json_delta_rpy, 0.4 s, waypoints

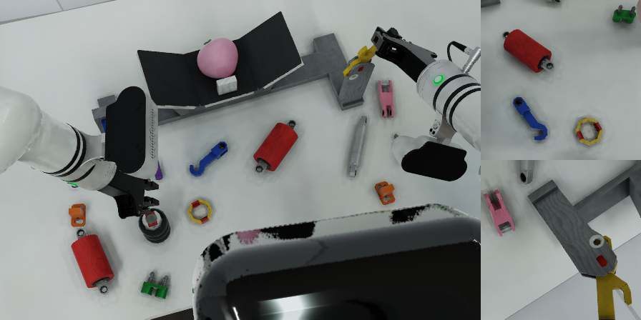R 431 -249 186, 84 5 -54, 23 86 45, 20. L 307 129 121, -1 -34 -94, -98 18 -6, 17. Camera 16 71 922, 36 -9 -93, -24 -97 0

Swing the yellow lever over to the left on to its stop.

{"right": {"position": {"x": -1.4, "y": 13.0, "z": 4.1}, "rotation": {"roll": -10.8, "pitch": -6.8, "yaw": 9.7}, "grip": 0.35}, "left": {"position": {"x": 0.1, "y": -0.1, "z": 0.1}, "rotation": {"roll": 0.0, "pitch": -0.1, "yaw": 0.0}}}
